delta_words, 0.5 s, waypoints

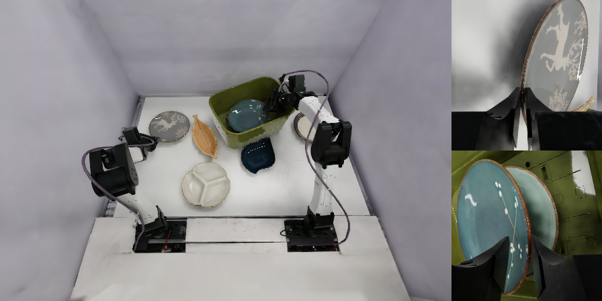R 212 740 670, -49 65 58, 85 49 17, 27. L -356 819 533, -10 61 78, 35 -72 61, 6. Camera 854, 0 87 49, 100 0 0

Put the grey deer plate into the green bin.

R right 8 up 41 near 9 tipnear 1 cw 4 tipleft 2 open 2 L right 2 up 47 near 2 tipright 1 close 6
